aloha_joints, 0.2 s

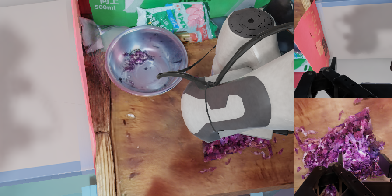R joints 7 15 1 -139 -3 154 27, 485 -183 54, -1 0 -100, 32 95 -1, 63. L joints 1 -63 8 -160 2 125 5, 349 294 403, 46 -2 -89, 2 100 -2, 87. Camera 71 18 969, 47 -5 -88, -10 -99 0
[0.019, -1.094, 0.135, -2.791, 0.036, 2.185, 0.094, 1.00, 0.117, 0.262, 0.014, -2.430, -0.045, 2.685, 0.473, 0.72]

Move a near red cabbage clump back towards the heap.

[0.019, -1.094, 0.135, -2.791, 0.036, 2.185, 0.094, 1.00, 0.139, 0.201, 0.018, -2.548, -0.055, 2.749, 0.514, 0.71]
